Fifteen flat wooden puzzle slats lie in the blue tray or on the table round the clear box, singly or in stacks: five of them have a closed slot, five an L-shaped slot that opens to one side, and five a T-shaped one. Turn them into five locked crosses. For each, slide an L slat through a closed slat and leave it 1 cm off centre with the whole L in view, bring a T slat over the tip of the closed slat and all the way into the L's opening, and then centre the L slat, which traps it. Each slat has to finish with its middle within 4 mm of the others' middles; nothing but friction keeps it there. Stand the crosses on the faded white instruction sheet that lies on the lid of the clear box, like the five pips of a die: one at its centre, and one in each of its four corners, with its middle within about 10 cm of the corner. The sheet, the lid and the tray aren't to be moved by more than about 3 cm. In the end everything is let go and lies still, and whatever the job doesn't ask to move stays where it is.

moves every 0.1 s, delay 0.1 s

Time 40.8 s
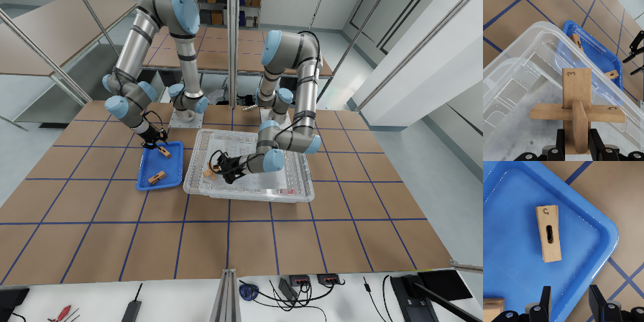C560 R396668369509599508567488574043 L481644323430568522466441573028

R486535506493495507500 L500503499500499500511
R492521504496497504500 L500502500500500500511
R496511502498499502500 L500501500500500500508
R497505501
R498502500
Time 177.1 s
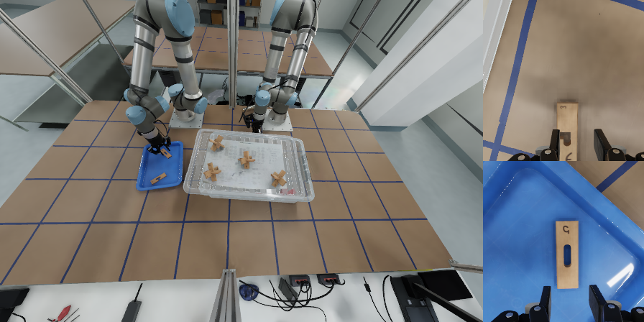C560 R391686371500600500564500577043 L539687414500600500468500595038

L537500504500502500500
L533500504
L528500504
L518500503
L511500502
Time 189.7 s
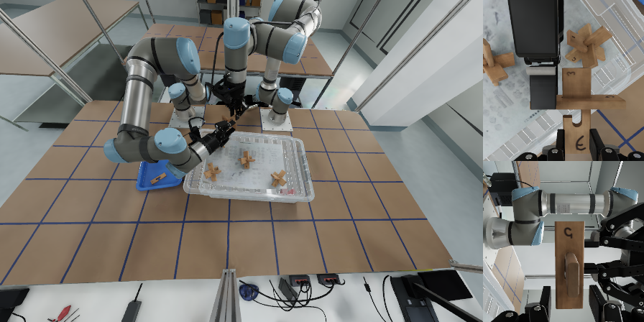C560 R501611365566501575500400502043 L501611377500600500424500565028

hold
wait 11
R498500497
R497500494
R492500485
R487500476
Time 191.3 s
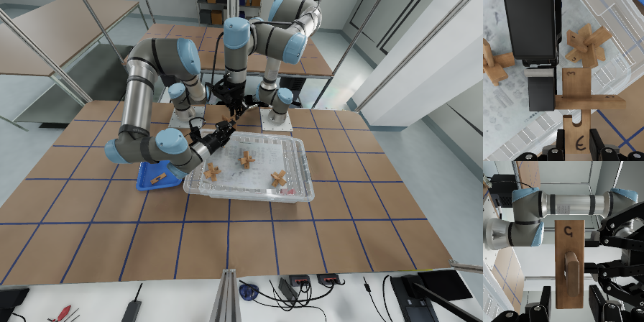C560 R502611364565501576500400502043 L501611377500600500424500565028

R474502464497500498500
R461504456493499497500
R439509449482497493500
R420515446473495490500
R406522449462491488500
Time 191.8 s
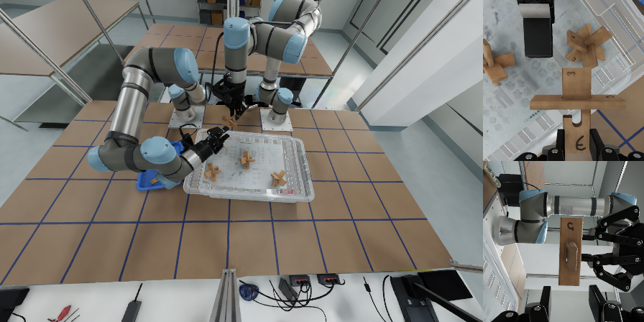C560 R493612354565504576497400508043 L501611377500600500424500565028

R397529454455489486500
R393536461448486487500
R391541467444483487500
R391544473441481490500
R391549478439478493500
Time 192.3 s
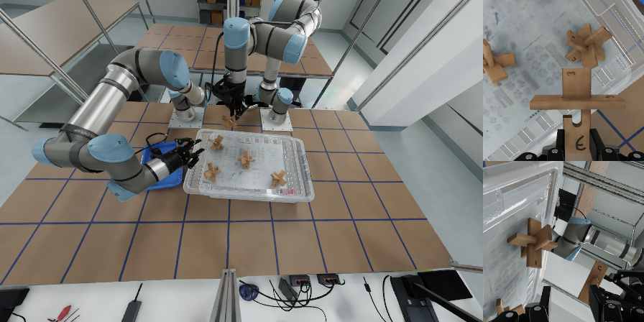C560 R463621340558532575480417551043 L501611377500600500424500565028

R392553482439476498500
R393557485440475502500
R395562488442474507500
R398566490444474511500
R400573493448474516500
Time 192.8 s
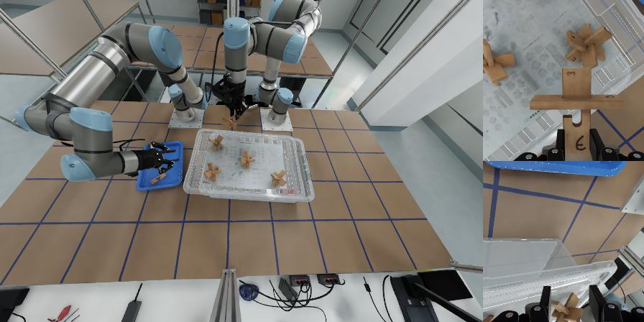C560 R431638335543572554460462583043 L501611377500600500424500565028

R402580495450475520500
R411586497456477523500
R420591499461479524500
R435590501469483522500
R448588502475487520500
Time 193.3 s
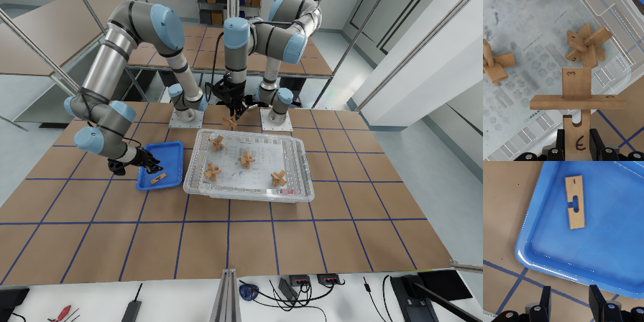C560 R403663333516597518442495581043 L501611377500600500424500565028

R464572502483491515500
R476558502489495510500
R486539502494497506500
R492524502497498503500
R495513501
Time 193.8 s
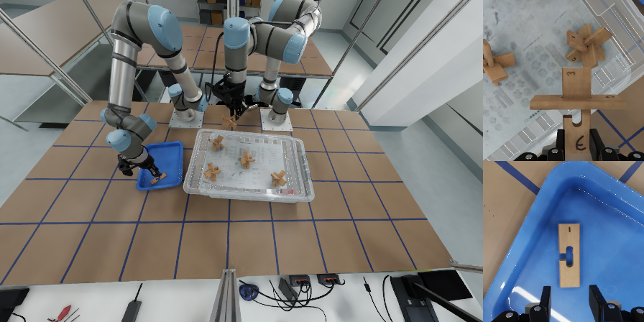C560 R392684333501600501435500576043 L501611377500600500424500565028

R497507501
R498503501
R499502500
hold
hold
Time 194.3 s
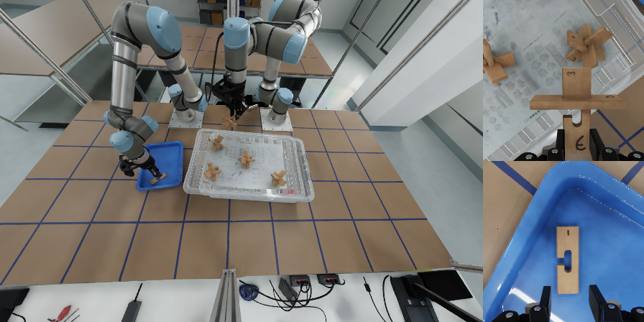C560 R391686333500600500434500575043 L501611377500600500424500565028

R499505500
R499508500
R500518500
R500526500
R500528500
R500528500
R500523500
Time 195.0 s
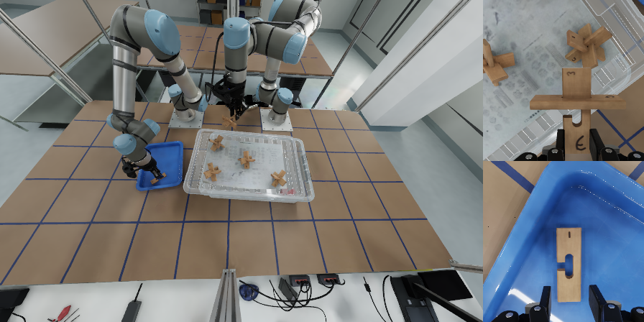C560 R391691333500600500434500575043 L501611377500600500424500565028

R500519500
R500513500
R500510501
R500506501500500500493
R500504501500500500493
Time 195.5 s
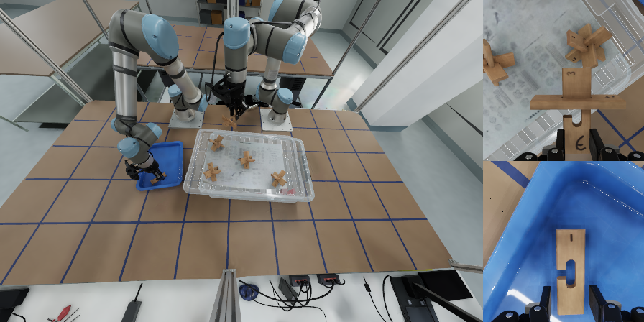C560 R391697333500600500434500575043 L501611377500600500424500565028

R500503500500500500460
R500502500500500500460
R500501500500500500463
R500500500500500500464
R500500500500500500471
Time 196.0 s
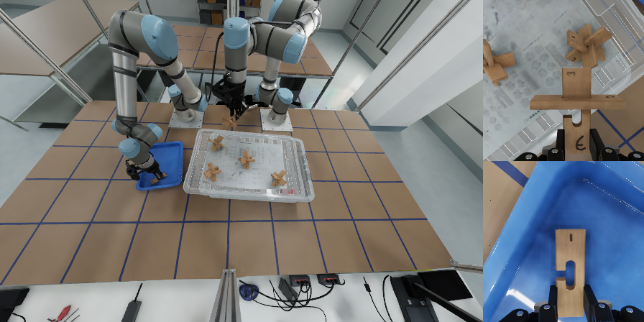C560 R391697333500600500434500575029 L501611377500600500424500565028

R500500500500500500471
R500500500500500500471
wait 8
R500496500 L501500499500503500490
R500492500 L501500499500505500490
R502476500501502500490 L502500498500512500490
R503462500501503499490 L503499497500518500490
R511438501504512497490 L504499494500528500490
R519419502507520496490 L505499493500536499490
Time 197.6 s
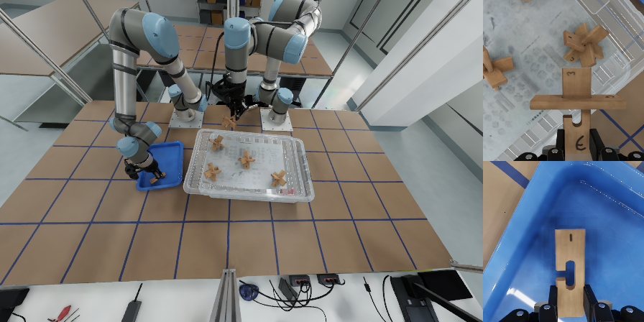C560 R391693334500600501435500576029 L502611376500600500430500571028

R533406504514534494490 L506499490500544499490
R544399506519546493490 L506500489500550499490
R556399509526557495490 L505500488500552499490
R566401512531565498490 L504500487500553499490
R575405514537572504490 L502500487500554499490
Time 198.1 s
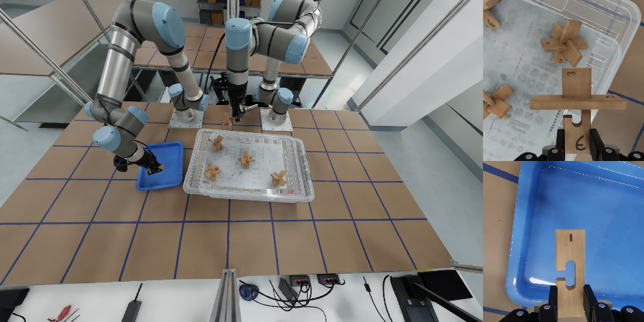C560 R401667334509598515468489594029 L503611374501600500468500595028

R582408516542576510490 L501500486500555499490
R585416517546576518490 L499500486500553499490
R587421518549574523490 L498500486500552499490
R590426520551572531490 L498500488500546500490
R593428521553570537490 L497500490500540500490
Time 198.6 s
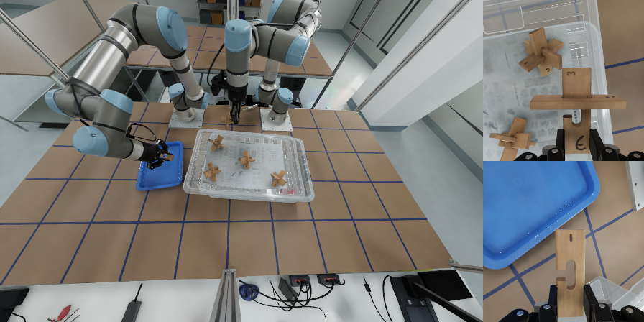C560 R424642339522588542539452579029 L504611370502600499524500597028

R597431524554567544490 L498501492500531500490
R600433526556564550490 L498501494500523500490
R605437531555559554490 L498501496500515500490
R609441536555554558490 L499500497500509500490
R607450544550546556490 L499500498500505500490
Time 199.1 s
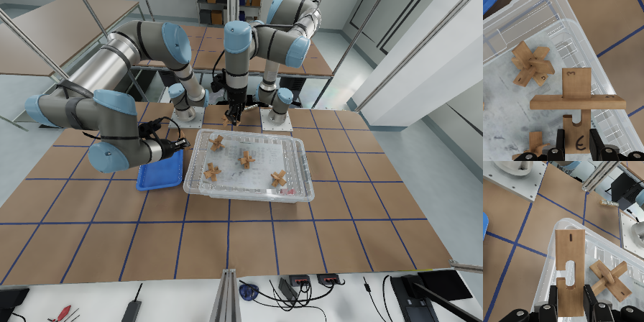C560 R449624345527569567588455512029 L503611368502600499552500585028

R604459550545539552490
R585472547534528541490
R564483540523518529490
R540492528514510518490
R523496517507505510490
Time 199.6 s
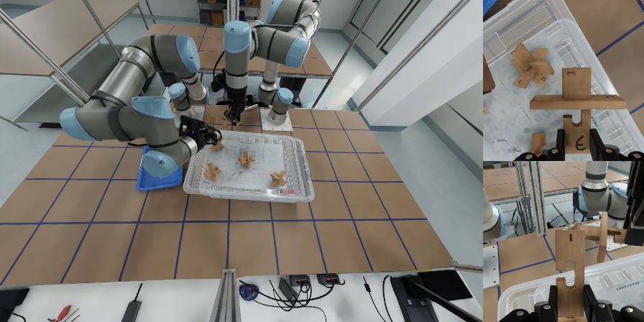C560 R477613357526550583594504467029 L503611367502600499555500583028

R512498510504503505490
R506499505
R503499503
R502498502
R501498501
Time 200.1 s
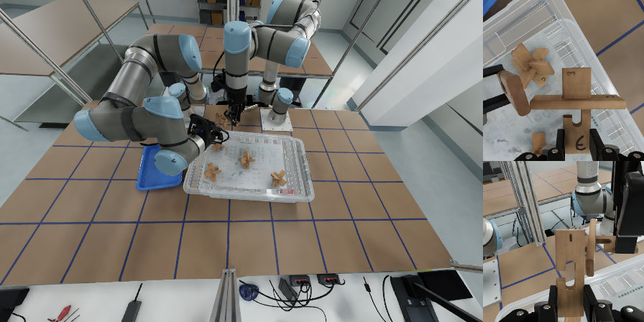C560 R481613360526548584593512465029 L503611367502600499555500583028

R501498501
R501498501
R501498501
R501498501
R501498501
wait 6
R502501499
R505500498499499501490
R510500496
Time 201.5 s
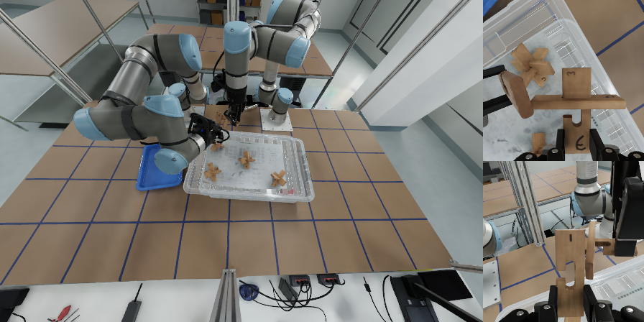C560 R481612361526548584593512464029 L503611367501600499555500583028

R514500495499499502490
R514501494
R514501495499500502490
R513501497
R512501500
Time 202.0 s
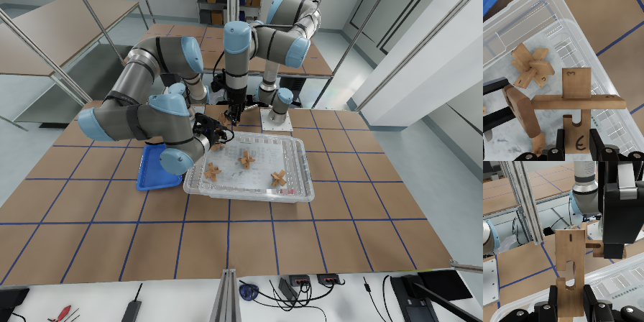C560 R485612359525549583593513465029 L503611367501600499555500583028

R509501502
R507502503
R504502503
R501502504
R499501504
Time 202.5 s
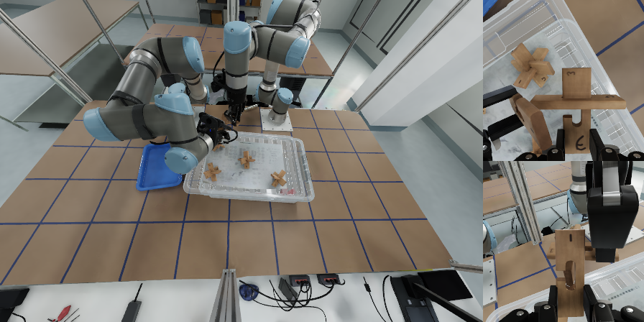C560 R487612360524550583593514465029 L503611367501600499555500583028

R498501503
R497503503500501499490
R497504502499502499490
R498506501499505497490
R498507501499508495490
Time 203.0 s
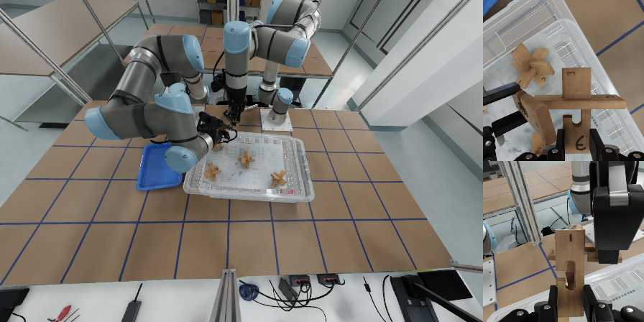C560 R487612361525550583592513464029 L503611367501600499555500583028

R499508501501511493490
R500509501503512491490
R501509501507513488490
R502509501510514485490
R502508502515513483490
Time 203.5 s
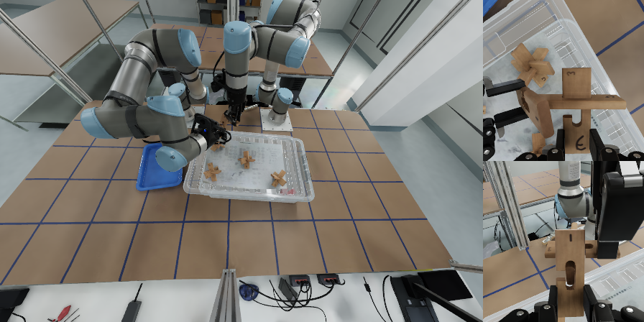C560 R487615361538546581589507455029 L503611367501600499555500583028

R503507503518512482490
R503506503521509483490
R503506503523507483490
R504505504522505485490
R504504505520503486490
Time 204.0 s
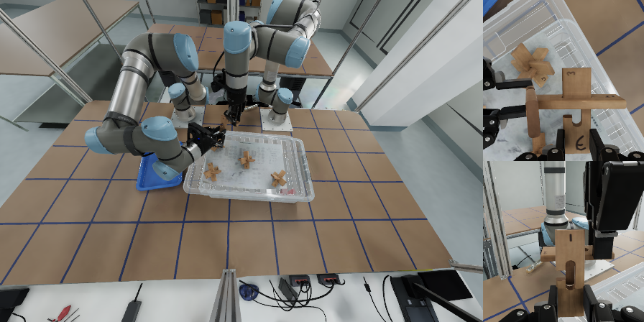C560 R488616363553522582584501446029 L503611367501600499555500583028

R504502505516502489490
R504500506512501492490
R503500504508501495490
R502500503505500497490
R501501502503500499490
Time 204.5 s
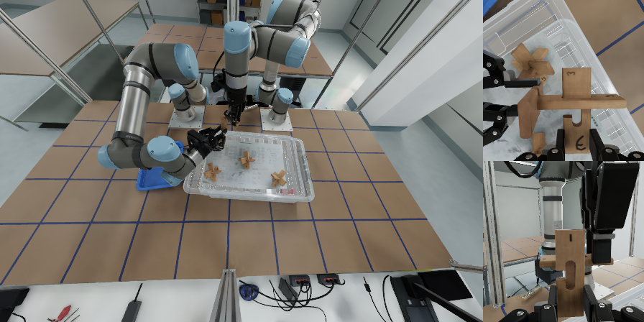C560 R489616364556504583583500444029 L503611367501600499555500583028

R501502501
hold
hold
hold
hold
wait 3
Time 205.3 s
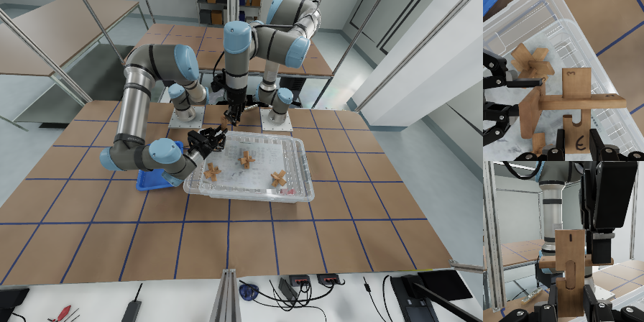C560 R490617365556502583583501444029 L503611367501600499555500583028

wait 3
R499499499
R499499498
R497499496
R496499494
R493498492499500500490
R491498490498499501490
R491497491496497503490
R491496492494496505490
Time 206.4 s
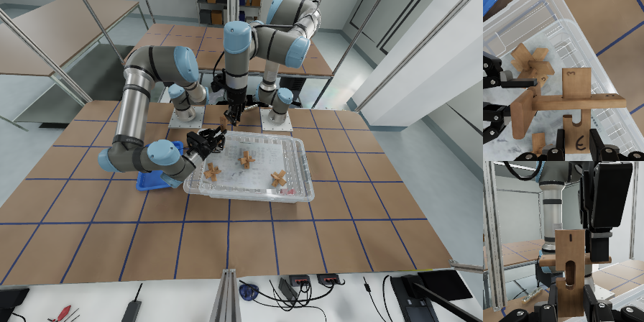C560 R488617363555502583583501445029 L503611367502600499555500583028

R490496494490494508490
R490495496488492510490
R490494497485490512490
R491492499484489514490
R491492499484489514490
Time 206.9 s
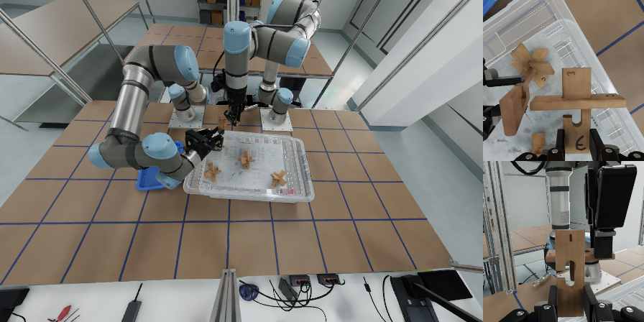C560 R486616361549515586587503450029 L503611367502600499555500583028

R491492499484490514490
R491492499483490514490
R490492499483490514490
R491493499484490513490
R492493499485491512490
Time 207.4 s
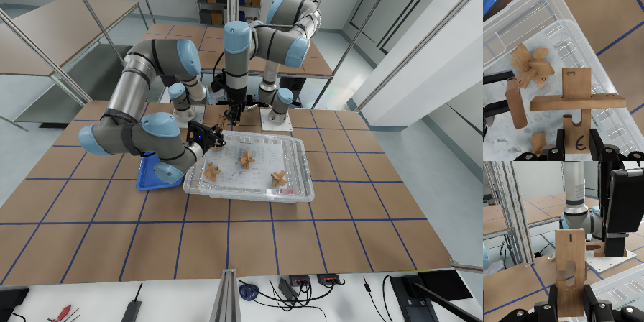C560 R483614361536535587591509459029 L503611367502600499555500583028

R493494499488493510490
R495495499490494508490
R496496499493496505490
R498497499496498503490
R498497499497499501490
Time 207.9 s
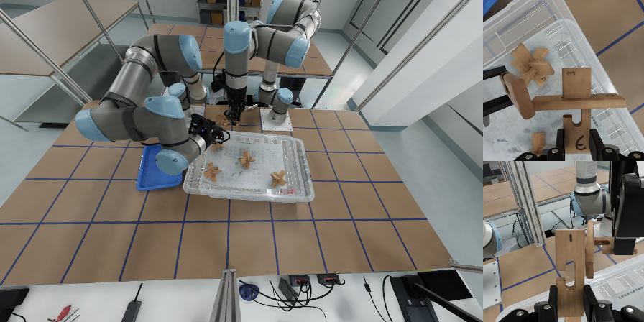C560 R481613361525548584592514464029 L503611367501600499555500583028

R499498500
R499498500
R499498500
hold
hold
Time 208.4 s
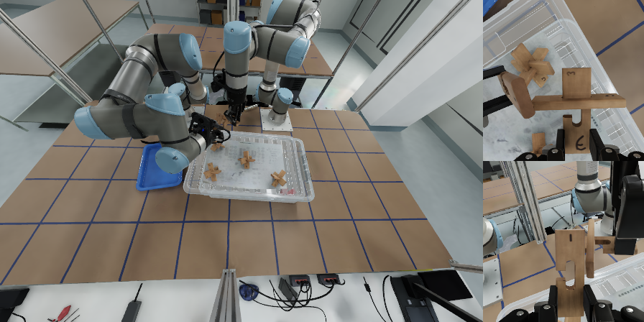C560 R481612361525550583593513465029 L503611367501600499555500583028

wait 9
R503500499500499501490
R506500498
R511500496500498501490
R515501495501497501490
R516501495501497501490
R516501495501497501490
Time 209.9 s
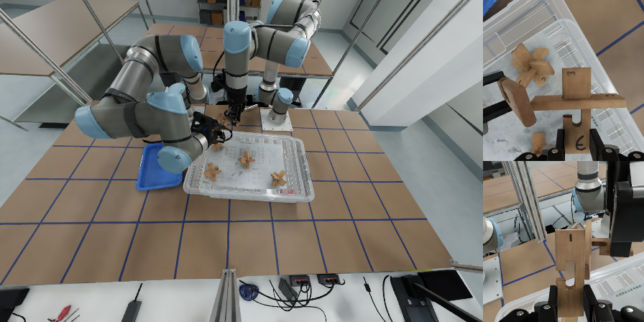C560 R483612360523550583593514466029 L503611367501600499555500583028

R514501498
R513501500
R511501503
R509501504
R505501505
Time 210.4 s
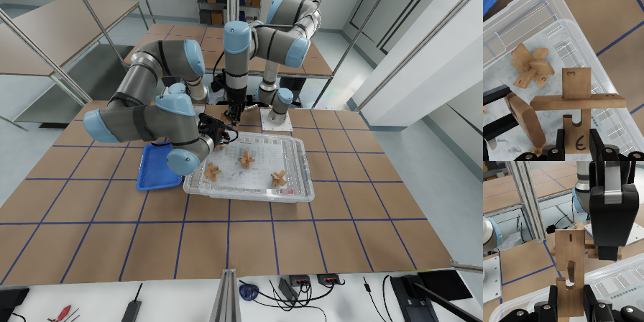C560 R487612359521550584594514468029 L503611367501600499555500583028

R502501504
R500502504
R499501504
R499503503500502500490
R499504503499503499490
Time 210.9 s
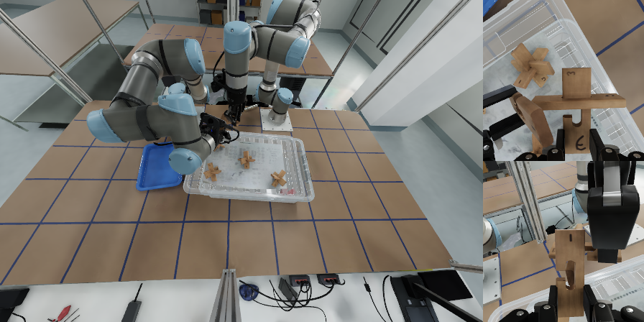C560 R487612360521550584594515468029 L503611367501600499555500583028

R499505502499506497490
R499506502499508495490
R500507502501510493490
R501508502503512491490
R502508502507513488490
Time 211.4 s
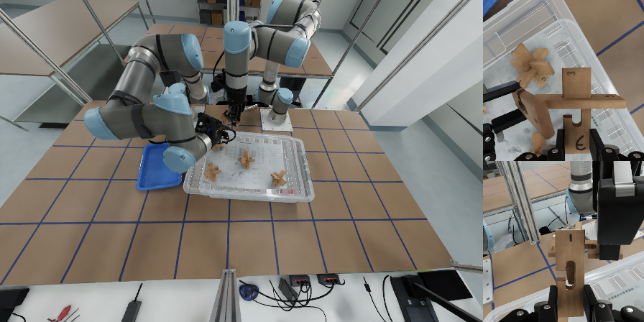C560 R487614361528550582592511462029 L503611367501600499555500583028

R503508502511514486490
R504508503516513484490
R504507503519512483490
R504506504522509483490
R505506504523507483490
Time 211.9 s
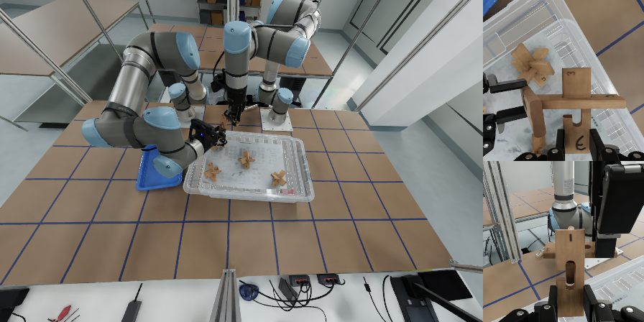C560 R487616362545534583587503451029 L503611367501600499555500583028

R505504505522505485490
R505503505521503487490
R505501506516502490490
R505500506512501493490
R504500505508501495490
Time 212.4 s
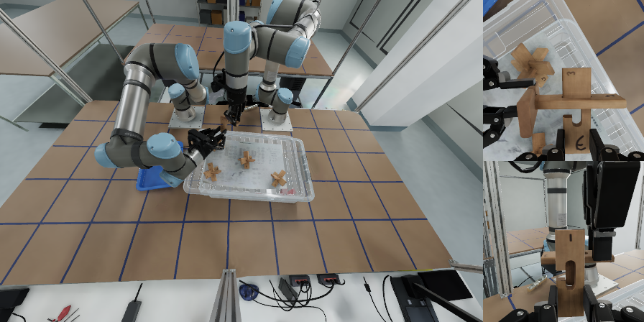C560 R489617363552509585585501448029 L503611367501600499555500583028

R503500503505501497490
R503501502503500499490
R502501501
R502501501
R502501501
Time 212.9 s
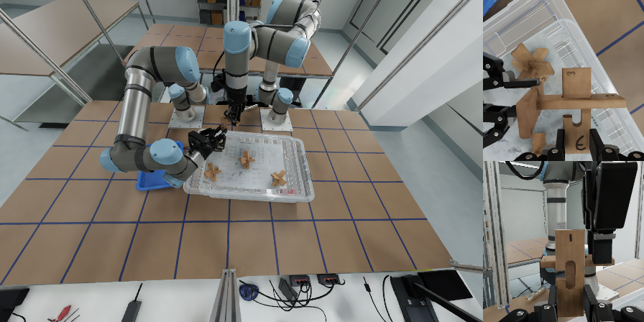C560 R489616364553503585585501447029 L503611367501600499555500583028

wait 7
R501500501
R502499503500501500490
R504499506
R506499509
R507498509500502500490
R506498509
R506498509
